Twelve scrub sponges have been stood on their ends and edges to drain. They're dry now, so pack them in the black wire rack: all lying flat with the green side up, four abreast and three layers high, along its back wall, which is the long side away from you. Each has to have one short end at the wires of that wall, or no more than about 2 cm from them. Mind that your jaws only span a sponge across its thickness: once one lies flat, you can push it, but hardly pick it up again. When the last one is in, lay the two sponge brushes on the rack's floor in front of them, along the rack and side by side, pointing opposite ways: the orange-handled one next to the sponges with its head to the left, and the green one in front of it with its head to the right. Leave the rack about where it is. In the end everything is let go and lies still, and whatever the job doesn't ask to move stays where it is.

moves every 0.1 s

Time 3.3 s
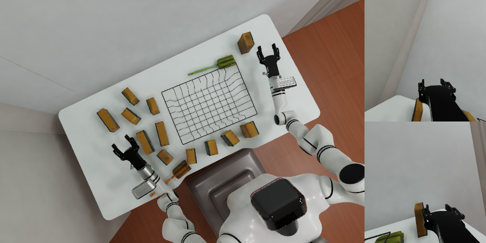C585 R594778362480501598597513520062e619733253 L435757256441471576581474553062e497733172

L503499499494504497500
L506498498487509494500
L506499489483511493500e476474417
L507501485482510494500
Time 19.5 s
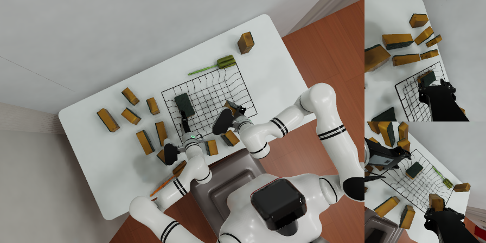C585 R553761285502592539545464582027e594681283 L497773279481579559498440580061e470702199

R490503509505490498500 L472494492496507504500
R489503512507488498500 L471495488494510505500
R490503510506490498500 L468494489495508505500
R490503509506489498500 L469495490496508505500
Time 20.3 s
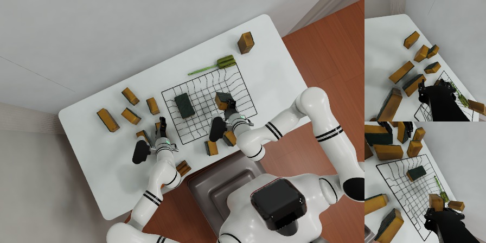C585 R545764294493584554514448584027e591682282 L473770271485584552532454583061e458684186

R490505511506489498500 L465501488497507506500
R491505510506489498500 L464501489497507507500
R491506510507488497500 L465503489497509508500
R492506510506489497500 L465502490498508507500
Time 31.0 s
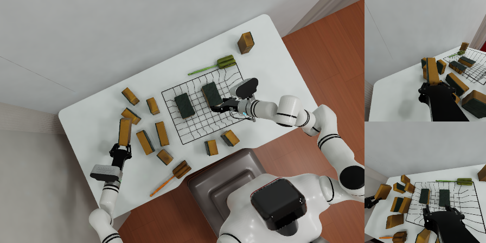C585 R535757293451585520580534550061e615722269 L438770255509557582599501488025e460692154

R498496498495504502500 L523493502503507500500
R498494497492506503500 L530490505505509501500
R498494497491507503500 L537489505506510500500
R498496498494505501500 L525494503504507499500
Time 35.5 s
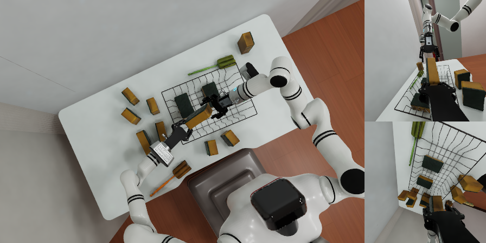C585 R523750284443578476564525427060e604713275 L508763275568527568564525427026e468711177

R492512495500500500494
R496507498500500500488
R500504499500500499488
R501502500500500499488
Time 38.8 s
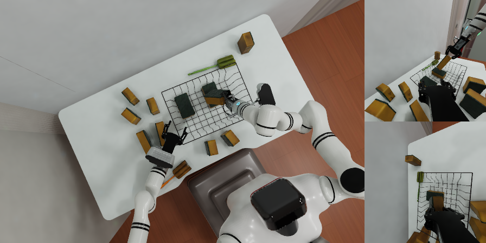C585 R543763301477588541538547420026e605717272 L494761271529548582593503465061e460694158

R517509519513510492500 L485502507491484500500
R517510518513511492500 L485501508492485500500
R514511514513510492500 L486501509491485500500
R512511512512510492500 L486501509491485500500
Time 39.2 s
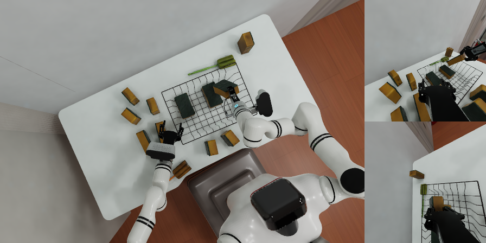C585 R551767308495581559532557424026e601717270 L488763274511560579599498487061e457687167

R509510509512510492500e480497494 L486500510492485500500
R507510507512510492500e476495492 L487502509491485500500
R501504504507505496500 L488502510491485500500
R496500500 L489501511492485499500
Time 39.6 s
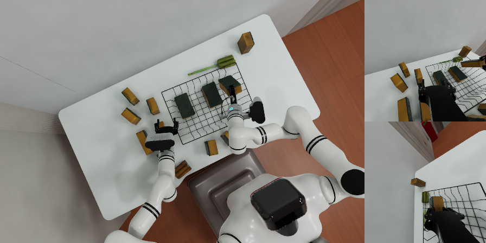C585 R554771311509573568528564428026e595716268 L482765277494570571599497511061e457682181

R498498500 L489504511491485499500
Re497491507 L488505510491485499500
Re497489508 L488504512491485499500
R498497502 L487505511491485499500
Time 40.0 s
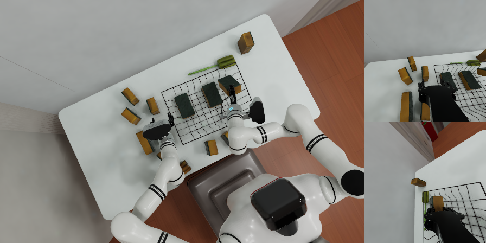C585 R553770311509572568529564429026e595714269 L476767281480579558594498534061e460680195

L489505512495491500500e510502521
L492506510498497500500
Re497490507 L492508505
Re497488508 L493506505499499500500
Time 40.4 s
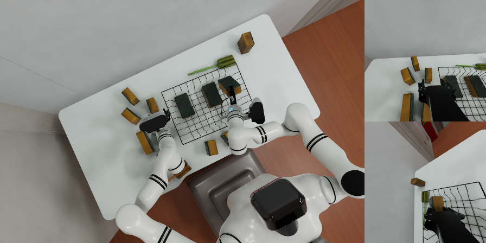C585 R553771310509573568528564429026e594713270 L472770284477581554592499540061e463680200

R499498502 L495505505
L496504504499499500500
L496504503
L496503504499499500500
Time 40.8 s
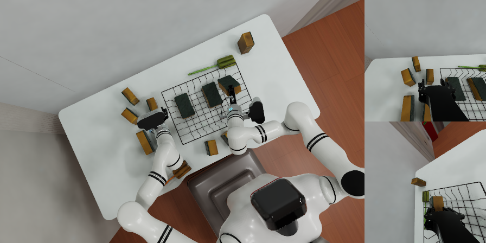C585 R553770311509572568529564429026e594712271 L469771286476582553591500541061e464681201

Re497489506 L496504503
Re497490506 L499502502
R500498502
hold
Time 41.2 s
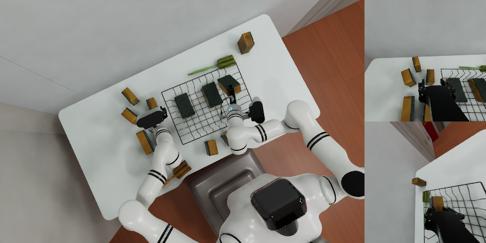C585 R553770311508572569529564429026e593710272 L469772287476582552591500542061e464681202

R501502499
R501501499
hold
hold
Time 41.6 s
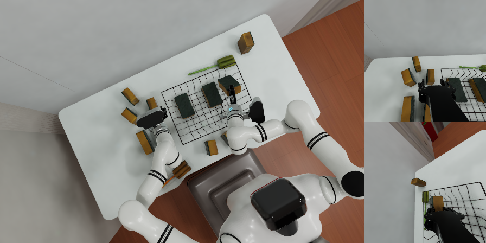C585 R553770311509572568528564429026e593710272 L469772287476582552591500542061e464682202

hold
hold
hold
R498513503501500499500 L497513507500503500500
R495526506 L493526514500506500500
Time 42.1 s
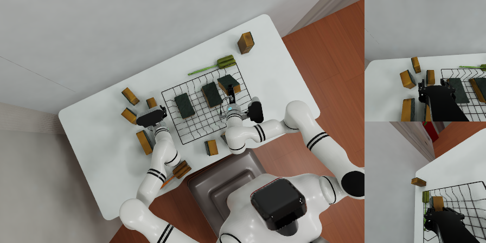C585 R552773312509571569529565429026e593710272 L467775289477582553592501538061e465683203

R497520502 L496521508500503499500
R499518500500501499500 L499516508
R500522502 L497518512500501499500
R500522499e496502496 L497518511500501500494
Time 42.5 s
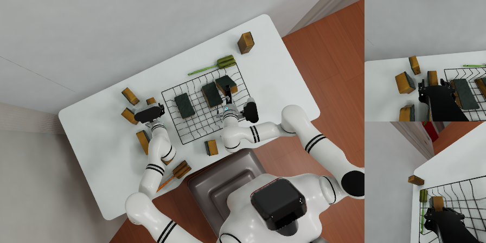C585 R552782313510571570529565430026e591713269 L465783293479582553593500536060e467688205

R501518499e496500498 L499514510500500499494
R499508500500500500518 L501508506500500499488
R499502500500500500518 L501502502500500500488
R499501499500500500513 L501500501500500500488
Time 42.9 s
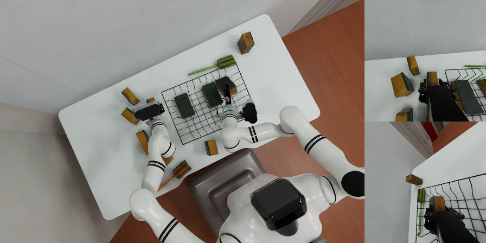C585 R552785313510571569529565429041e591712268 L466786295480582553593500536046e469690207

L499500500500500500488
L499500500500500500488
L499500500500500500488
L499500500500500500488
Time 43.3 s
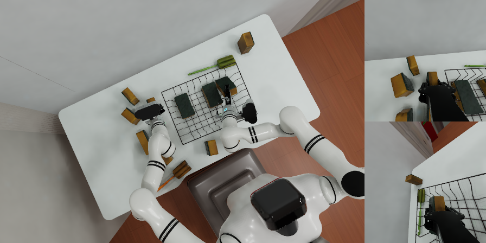C585 R551785313510571569529565429043e591713268 L466786295480582553593500536030e469690207

L499500500500500500488
L499500500500500500488
L499500500500500500488
L500500500500500500488
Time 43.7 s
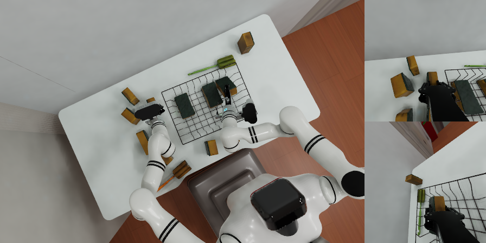C585 R551785313510571569529565429043e591713268 L466786295480582553593500536023e469690207

L500500500500500500494
L500500500500500500494
R502505497500500500519 L500500500500500500494
R503511493500500500519 L500500500500500500504
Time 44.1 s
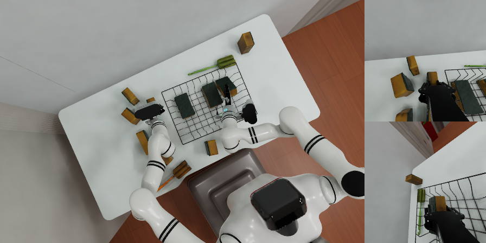C585 R552786312510571570529565430054e591713268 L466786295480582553593500536023e469690207

R505515490499500500512 Le499505497
R505515490 Le499505496
R505513491 L501487498500502502500
R504511491e497500498 L502470500502505503500
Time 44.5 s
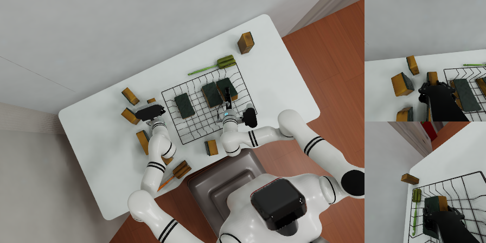C585 R553792309510571569529565429061e591716266 L467783294480582554594501533024e468689205

R504510492e496498499 L499459503503506504500
R502507493 L499460502503507506500
R503507493 L504460503503509507500
R504508491 L506462503503509506500
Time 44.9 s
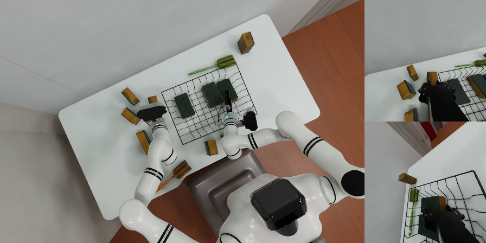C585 R554794306510571570529565430061e590716265 L469768294481579559597507522024e464680202

R507506488 L510463504504512508500
R508503485 L515465504505515510500
R503501495e497497501 L519471504505516511500
R498500506e495493503 L519477504505515511500
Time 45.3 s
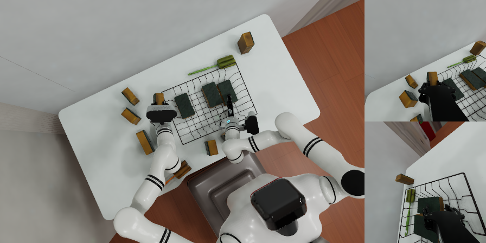C585 R556796302510572569529564429061e591717264 L476757295485573567598519502024e462674199

R495497513 L522485503505516510500
R496498512 L523490503505516510500
R496498512 L523496503505516510500
R496498512 L526498504505516510500
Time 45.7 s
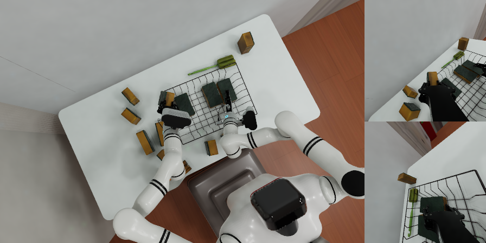C585 R554795307510571569529565429061e590714266 L486754296491566574592533482024e462675198

R500485501 L526502502505514509500
R505472491 L524502503505513508500
R505475491 L516503502503510506500
R503474496499498499500e501483514 L518503503503511506500
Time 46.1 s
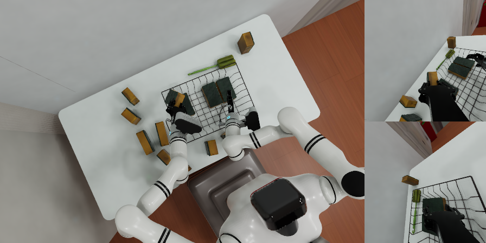C585 R555786304510572569530564429061e590711269 L494756296497562578584544468024e462680198

R501468495497496499500e502477518 L522505504504513508500
R500472500498496499500 L518504503504509505500e501519496
R501481498495492498500 L518505503504510506500e502521495
R500485493491487497500 L522510503504513508500
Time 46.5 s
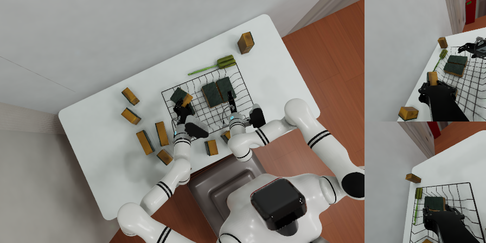C585 R554777302504577564540558429061e593704275 L502760296505559581572554457024e463686198

R501483492490485497500 L526513503505515509500
R502484491489485497500 L526512504505516509500
R502485490489486497500 L524514503505516509500
R502485491490486497500 L523512504506515509500e506524494
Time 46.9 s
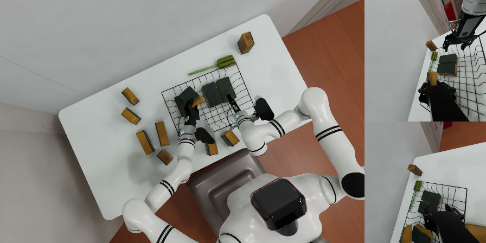C585 R553771297494586551559544432061e601696282 L512766296516555582552566445024e465693198

R502485490490485497500 L521514503505515509500e507524493
R502487491491487498500 L518512503504513507500
R502491495494492499500 L510506503504508505500
R502493494494493498500 L507504503504508505500
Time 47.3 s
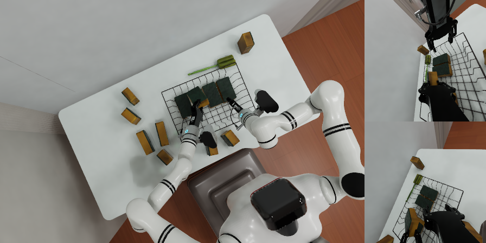C585 R553766293489591539571534439061e607690286 L519772296525554580535572441024e467700196

R501492492493491498500 L505504504504509506500
R501492493494492499500 L504503504504508506500
R502495496496495499500 L503500504503505503500
R501496496496496499500 L501497504
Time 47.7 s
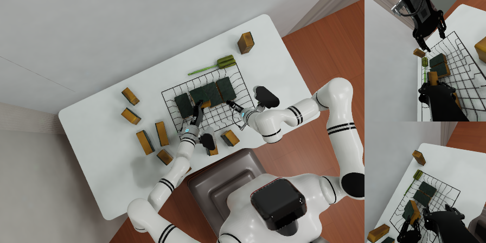C585 R553763290487594530579528445061e610687287 L521775296530554579525576439024e468701195

R500496496495494499500 L498496504
R501495496495494499500 L498496504
R502495496495495498500 L498495504
R501496496496495499500 L499495505
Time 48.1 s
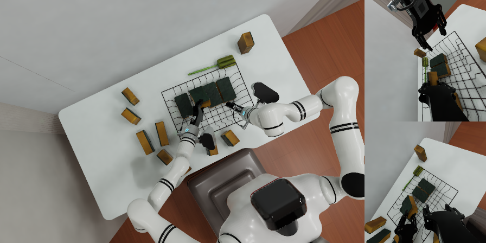C585 R553762288487597523584523451061e612685288 L521774297530553579525576440024e468702195

R500497498 L499497503
L499498502
hold
hold
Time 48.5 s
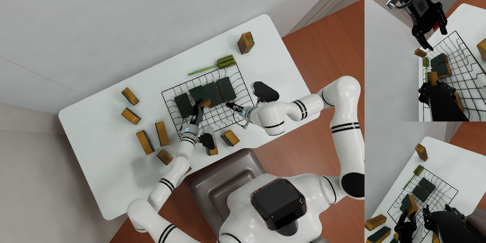C585 R553761287486597522585523452061e612685288 L521773297530552580525577441024e468703195

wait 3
L498513501
L497526502
L500532499
L504528499499502498500
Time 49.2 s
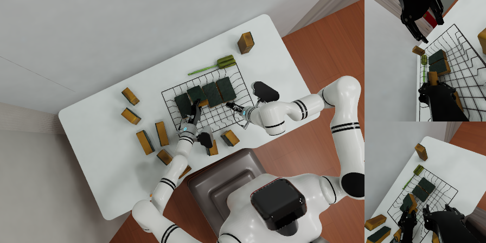C585 R553761287486597522585523452061e613685288 L519782299529552580524577441024e472710192

L504522499
L504520497
L505510498500500499521
L503504498500500500521
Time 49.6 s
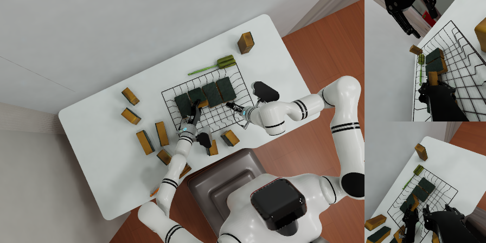C585 R553761287486597522585523452061e613685288 L519788298530552580524577441036e477717190

L502501499500500500514
hold
hold
hold
hold
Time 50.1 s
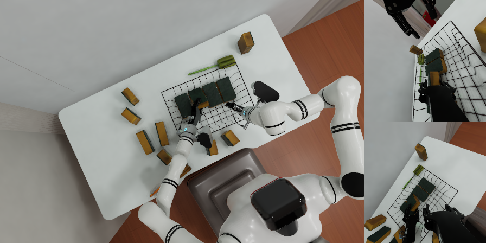C585 R553761287486597522585523452061e613685288 L520788298530552580524577441043e477717189

L502507495499500500519
L504514491499500500519
L505517488500500500511
L506516487
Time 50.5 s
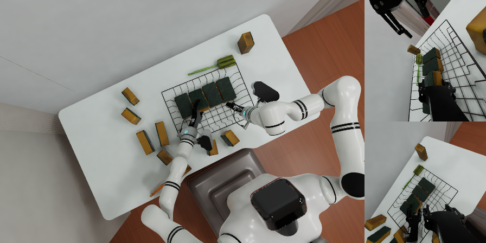C585 R553761287486597522585523452061e613685288 L521792295530552580523577441061e480721186

L508511483
L509505482
L502501495
L493500508
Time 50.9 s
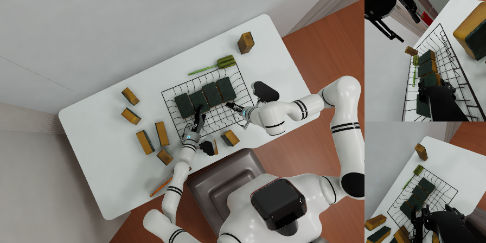C585 R553761287486597522585523452061e613685288 L522795291530552580524577441061e481723182

L492497514
L496496514
L501482502
L507467489
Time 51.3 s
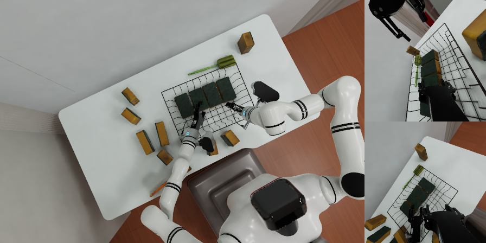C585 R553761287486597522585523452061e613685288 L524790293531552579525576440061e478719186

L498460491500498499500
L489461498499494499500
L486474500498489497500
L484486500497485494500e497498496
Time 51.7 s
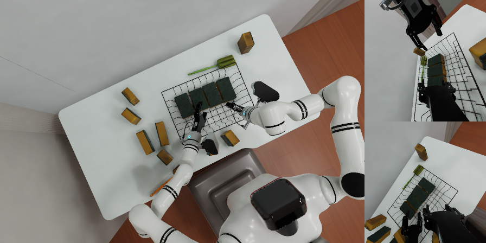C585 R553761287486597522585523452061e613685288 L521777291525553581535574442061e469708189

L481495497496483492500e501506490
L482497495496482490500
L479496495496483492500
L477496495496483492500
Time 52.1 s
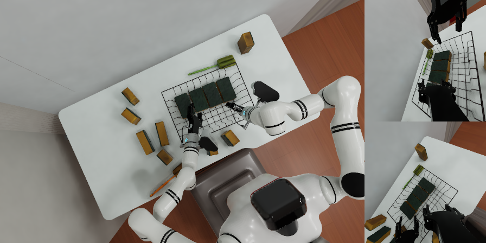C585 R553761287486597522585523452061e613685288 L513775290511555583557565450061e469710186

L475496496496483492500
L474497496496483492500
L473497496496484491500
L472497495496484491500
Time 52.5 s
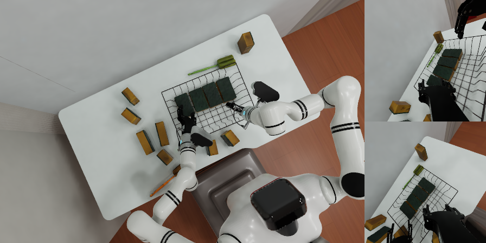C585 R553761287486597522585523452061e613685288 L502773288498559581575554462061e469710184

L470497495496483492500
L471497495496483492500
L472497495496483492500
L472497496496484492500
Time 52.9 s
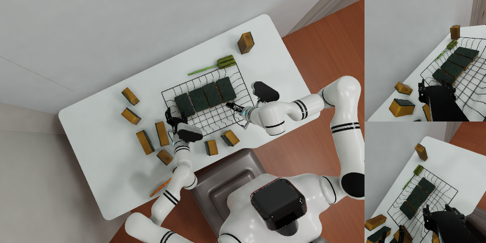C585 R553761287486597522585523452061e613685288 L491772286486565575589542480061e468709185

L472497496496484492500
L470497495496483493500
L471497495495483493500
L471497496496484492500
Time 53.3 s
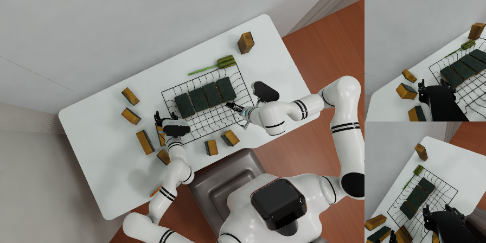C585 R553761287486597522585523452061e613685288 L479771285477571566595530501061e467706187

L471496497496484492500
L471498495496483492500
L472497497496483492500e500495508
L472498496496484492500
